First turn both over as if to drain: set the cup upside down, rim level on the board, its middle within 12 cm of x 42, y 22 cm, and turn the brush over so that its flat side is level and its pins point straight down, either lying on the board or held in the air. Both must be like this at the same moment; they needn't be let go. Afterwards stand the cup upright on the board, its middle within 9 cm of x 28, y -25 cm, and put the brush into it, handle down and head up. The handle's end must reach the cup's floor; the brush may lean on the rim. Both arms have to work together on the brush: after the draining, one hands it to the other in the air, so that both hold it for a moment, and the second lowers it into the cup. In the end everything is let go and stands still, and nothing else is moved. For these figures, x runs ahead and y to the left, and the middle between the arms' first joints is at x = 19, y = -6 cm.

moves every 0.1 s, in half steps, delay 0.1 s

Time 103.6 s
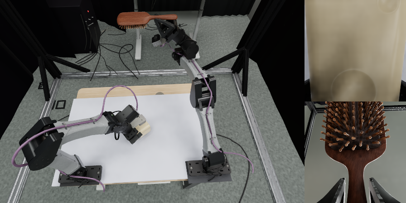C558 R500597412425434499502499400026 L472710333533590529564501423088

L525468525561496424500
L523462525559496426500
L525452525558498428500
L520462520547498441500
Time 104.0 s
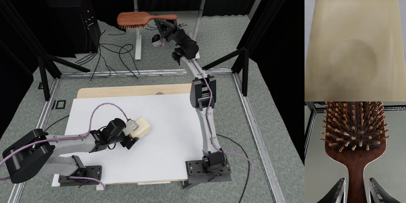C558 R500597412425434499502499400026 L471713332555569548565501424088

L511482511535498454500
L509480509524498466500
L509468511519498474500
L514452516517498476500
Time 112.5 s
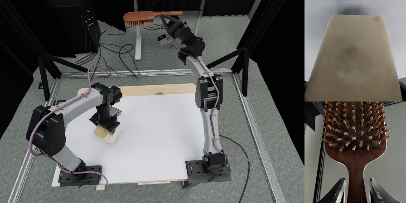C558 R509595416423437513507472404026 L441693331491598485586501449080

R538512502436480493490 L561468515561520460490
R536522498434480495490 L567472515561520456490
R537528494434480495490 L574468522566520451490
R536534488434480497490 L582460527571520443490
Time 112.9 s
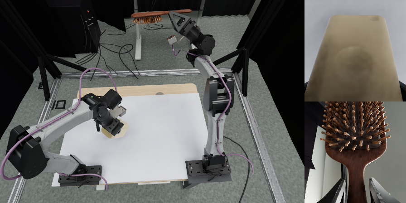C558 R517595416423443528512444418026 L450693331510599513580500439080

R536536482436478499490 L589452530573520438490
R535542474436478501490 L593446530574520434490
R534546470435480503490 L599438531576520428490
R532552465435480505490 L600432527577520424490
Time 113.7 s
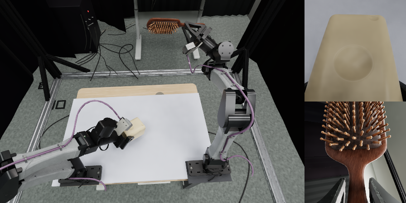C558 R532606407424460551524409466026 L468701328558565549564500423080

R524574446434482515490 L581416513561514424490
R521580442436482517490 L563422517549508437490
R519582440436482519490 L548428519540506446490
R517586439437482521490 L540422521535502454490
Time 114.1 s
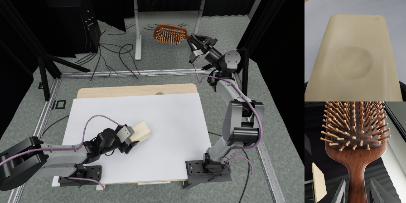C558 R538615399426470560534406494026 L473709326569552551559500420080

R515590437435484523490 L538414522531502457490
R511594433437484525490 L528432517524502468490
R508594428437484525490 L521454512517502478490
R506596428439484527490 L511468507512500485490
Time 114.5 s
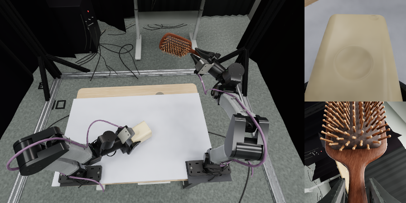C558 R543627389429479568545413521026 L475710327571548552559500420080

R504598428439484527490 L508476505509500491490
R502604426438486529490 L502480504507500493514
R498606423438486531490 L500486502505500494510
R494606423440486534490 L492504495491500513508
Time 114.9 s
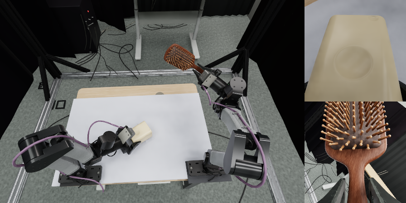C558 R546641379433489573557429542026 L475710328572546553559500420088

R492606423442486534490 L483526488476500534500
R490600428448488532490 L483518488467500547500
R487592432452488531490 L483516490459500558500
R486578442461488526490 L474526481450500569500
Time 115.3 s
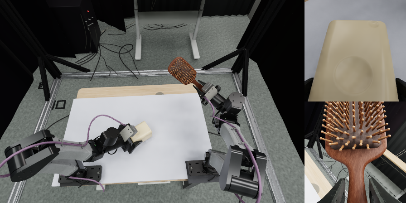C558 R547656369436497576568452555026 L478707329566558548559500420088

R489570451465490522490 L463534474443500576500
R488546464476488515490 L455536467441500580500
R483530474485486510490 L452532464441500582500
R482514482491486507490 L452524464443500580500
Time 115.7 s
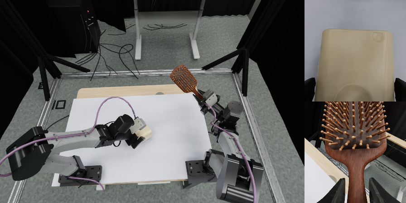C558 R549663365438502578573464558026 L480708331543585532559500420088

R482512482495486506490 L452510464443500576500
R482510482495486506490 L453502467445500574500
R482510484497484506490 L453496467445500574500
R483504486500486504490 L457492467448500571500
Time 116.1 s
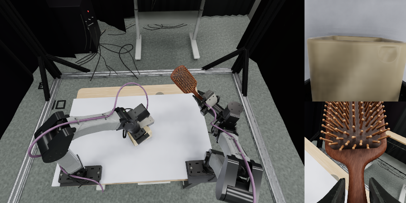C558 R548665364437502578573467560026 L481709332513599510559500420088

R485500488500488502490 L457486469450500567500
R489498491502492500490 L463484474460500556500
R494498495 L466482476467500547500
L463480472474500533500
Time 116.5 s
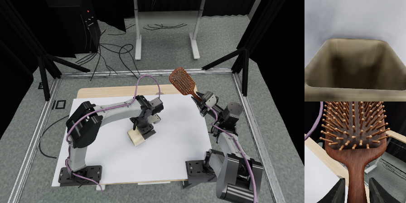C558 R546665363433502574570468564026 L484711334490599493559501419088

L461478472481500524500
L459476471486500519500
R502504502 L466474476490500515500
R502504502 L472476479491500511500
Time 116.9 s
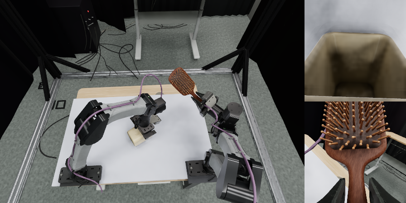C558 R546664362433501574570467564026 L482711332483598489559501419088

R502504502 L476478481493500511500
L478480483493500509500
L483484486495500508500
L487488491
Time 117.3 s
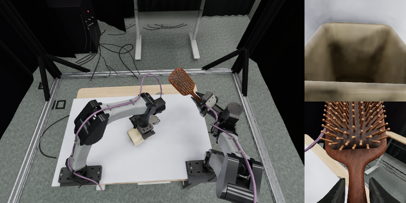C558 R546665363433501574570467564026 L480709331480597486559501419088

L492490495
L498492500
L502494502
L504494502
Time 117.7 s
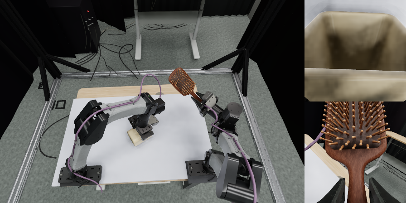C558 R546665363433501574570468564026 L479708330478596484559501419088

L502496502
L502496502
L502496502
L502496500
L502498500
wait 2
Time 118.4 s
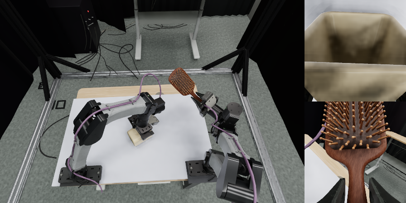C558 R546665363433501574570468564026 L479707330479597485559501419088

hold
hold
hold
hold
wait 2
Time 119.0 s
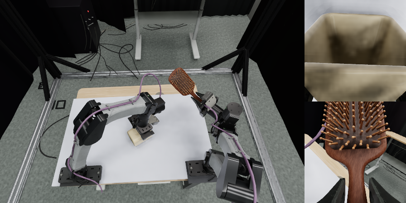C558 R546665363433501574570467564026 L479708330479597485559501420088

hold
L498502500500500500477
L498502500500500500477
L498502500500502500486
L498502498500502500486
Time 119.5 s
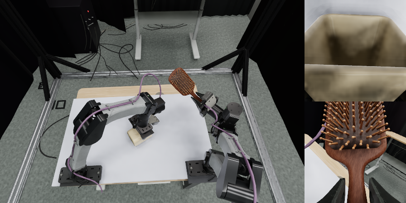C558 R546665363433501574570467564026 L479708330480597485559500420080

L498502498500502500486
hold
hold
L498478496
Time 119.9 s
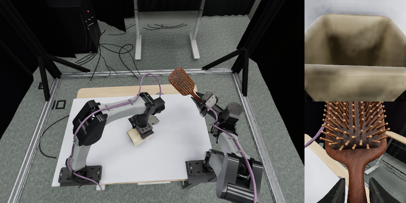C558 R546665363433501574570467564026 L479708330480597485559500420080

L497454492500502498490
L526432499515506477490
L556412506529510457490
L584406507543514436490
L604418509549516425490
L610436510549516421490
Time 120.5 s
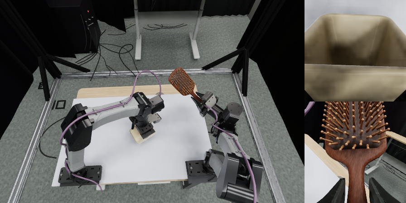C558 R546665363433501574570467564026 L486697329502600501555500416080

L617444517549514419490
L623438518550514413490
L633422521553514407490
L635408517553514401490
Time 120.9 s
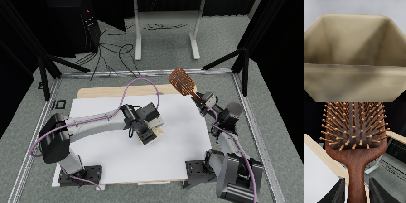C558 R546665363433501574570467564026 L494697325530594516548500413080

L637396515554514395490
L634390511552514393490
L632382507553514389490
L629372502551514387490
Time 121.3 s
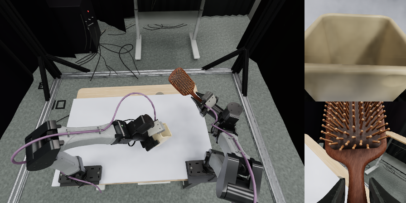C558 R546665363433501574570467564026 L503700322559576527542499409080

L625362498551514381490
L620362491550514377490
L612376484548514375490
L595410478542514390490
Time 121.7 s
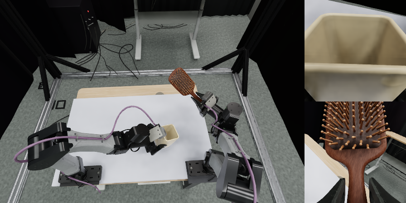C558 R546665363433501574570467564026 L512698320579552531537499407080

L581434473537514400490
L567438479532510411490
L556438484527508422490
L545428491524506430490
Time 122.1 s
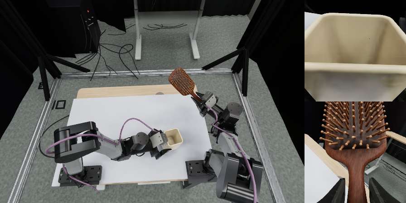C558 R546665363433501574570467564026 L517707317588537530533499405080

L538416498521504440490
L528430501515502457490
L524446501511502469490
L520462500508502479490
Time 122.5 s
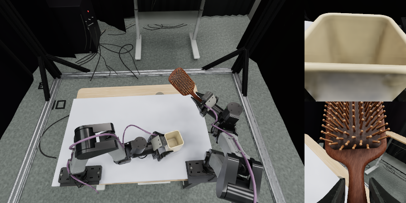C558 R546665363433501574570467564026 L519708316591528530532499405080

L518476500506502487490
L516482502505502489514
L514488504505500492510
L512464503502500496508
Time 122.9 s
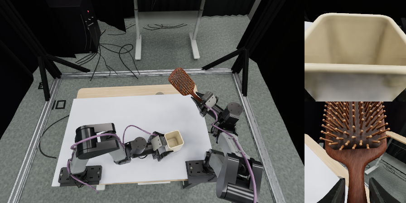C558 R546665363433501574570467564026 L519708316591527530532499405088

L510440503502500500500
L511386505494496485500
L515342508486492466500
L513350526471488451500
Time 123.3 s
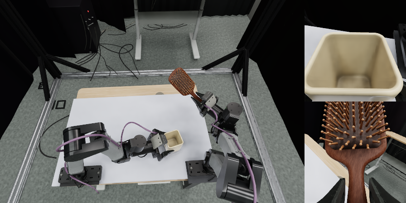C558 R546665363433501574570467564026 L519695316592524531533496406088

L510370541456484443500
L509384567451484438500
L504370591449482434500
L503344617454482428500
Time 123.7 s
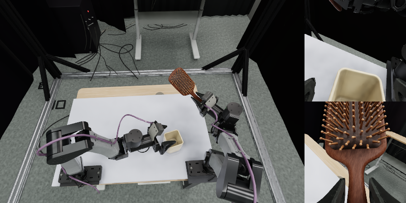C558 R546665363433502574570467564026 L519683325592514538540468414088

L504332627458486427500
L500338631465488432500
L498356629468492440500
L500388613475494453500
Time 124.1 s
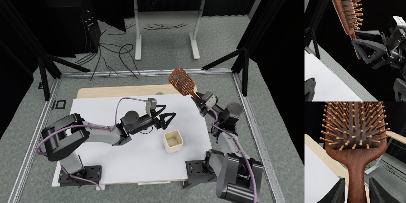C558 R546665363433502574570467564026 L517661348587494550536440429088

L503418603479496468500
L509460561486500480500
L513488530491504491500
L513498508494506495500
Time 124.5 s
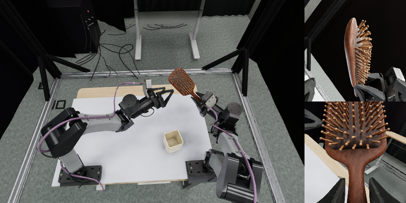C558 R546665363433502574570467564026 L516652361583488555532430437088

L514494504500506496500
L514488502503504494500
L514484502505504492500
L510482503505502492500
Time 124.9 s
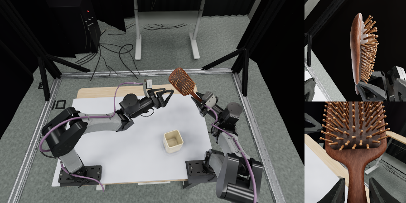C558 R546665363433502574570467564026 L517654361584490554531428438088

L506482503505502492500
L502482500505502494500
L500486498
L500494500
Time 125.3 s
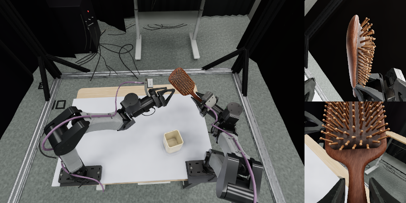C558 R546665363433502574570467564026 L518652361584487553529428436088

hold
hold
hold
hold
L520494516498498502486
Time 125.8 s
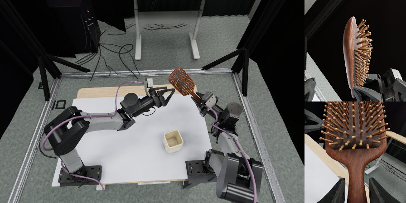C558 R546665363433502574570467564026 L518651361584486552528429436088

L539486532498500504486
L557480547498498504492
L563488551495498508500
L558502543493498507500
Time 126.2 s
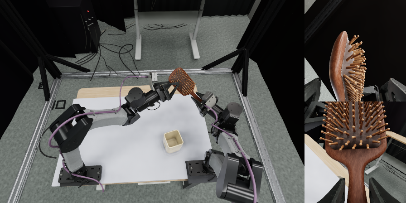C558 R546665363433502574570467564026 L525644368584482552526429434075

L548512536493498507500
L528522519493498509460
L515524510493500509460
L506522503493500507460
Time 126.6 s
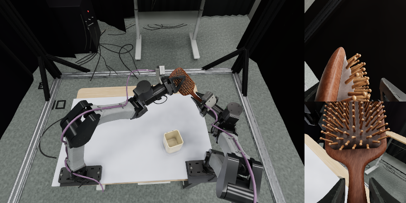C558 R546665363433501574570467564026 L530643373583483553527429435041

L506516497495500506460
L506514497497500506460
L506514497495500506460
L506514497495500506490
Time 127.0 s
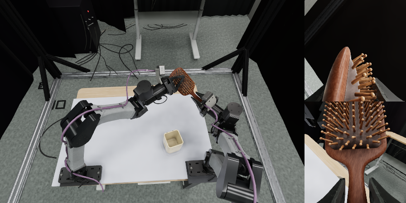C558 R546665363433501574570467564026 L530644373583484553527429435041

L506514497
L504514496
L504512496
L504510496
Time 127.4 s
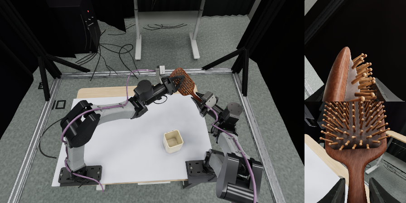C558 R546665362433502574570469564026 L531644373583485553528428436041

R500496500 L504510496
R500496500 L505508494
R500494500 L505508494
R500494500502500498530 L505508494
R500494500502500498530 L505508494
R500494500502500498525 L502504496
L489482509507498493490
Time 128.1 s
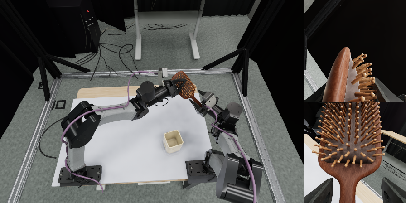C558 R546665362433502574570467563055 L533648371584491553531428438041

L485476512507498491490
L485474510507500491490
R509504477496492504500 L489476505507500491490
R519508452492486503500 L489478505505500491490
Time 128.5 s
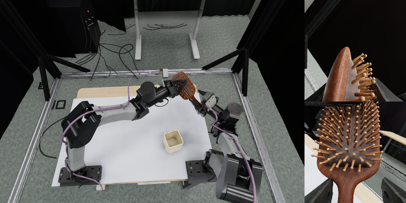C558 R547664362433501574570466563055 L533648371585490552530428437041

R549506435494494503500 L491482505505498492490
R565508425494500503500 L494490503
R580508447494514503500 L497484490507506511490
R588510470493524505500 L500474478513512524490
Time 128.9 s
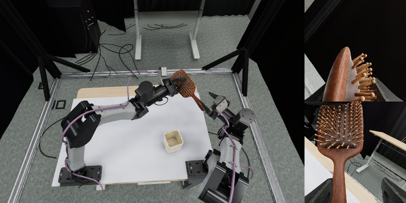C558 R562660354442500582575460553055 L532645371584486552528429435041

R584506483493528505500 L495460439522516537490
R584496487496532504500 L487432402529520544490
R574488486500528500500 L477414363534522542490
R566488487500526500500 L474426338534524542490
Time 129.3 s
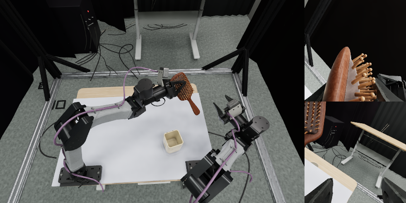C558 R577659352460500592584460536055 L530641363589497545535442426041

R535496490500514502500 L477468328531524548490
R513498495 L478508339526520553490
L477530363526518555490
R498506500497496506500 L473532380526516555490
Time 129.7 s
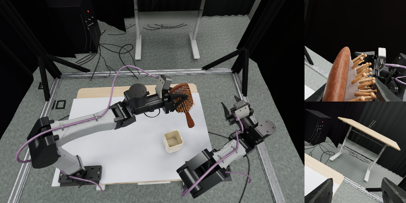C558 R582657351467499595586458529055 L529633335595507530531461413041

R498506500497496506500 L472530422523510549490
R496506498495496506500 L473524455517506542490
R496506498495496506500 L478512483511502529490
R498506498497498506500 L483494492508498517490
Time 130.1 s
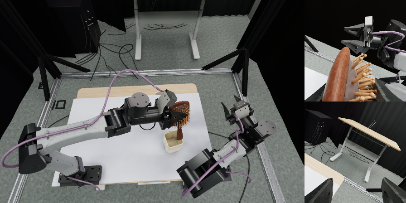C558 R582658351466500594586460531055 L527639325594525524531475408041

R500506500 L484480496507498507490
L486472496506498503490
R500504500 L488468497506498499490
R500504500 L489466495
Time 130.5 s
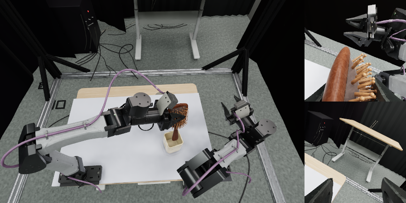C558 R582657351466499594586460531055 L526641325593529525532477408041

R500506500 L490466497504498496490
R500506500 L492470497
R500506500 L496480498
R500504500
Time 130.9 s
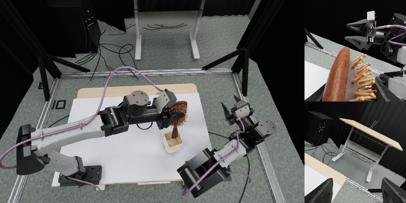C558 R582658351466499594586460531055 L524635325593526526532479408041

L502508498
L502510498
L502508498
L502506498
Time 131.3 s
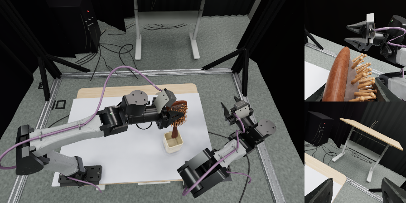C558 R581658351466499594586461531055 L524636325593526526532479408041

L502506500
L502506500
L502506500
L502506500
L502506500
L503522506499500494490
L503538510495502487490
L500576520488502485490
L497600524478504483490
L496602532474502483490
